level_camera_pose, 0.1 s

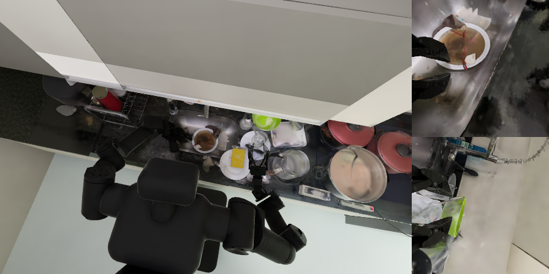R 276 1022 282, 4 -21 98, 96 -25 -10, 46. L -118 1275 379, 45 89 -1, -87 44 -22, 25. Camera 1340, 0 95 30, 100 0 0
R569755321504479598596475490046 L470819345545589499413544478025

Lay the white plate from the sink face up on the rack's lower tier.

L473822345545589499413544478024
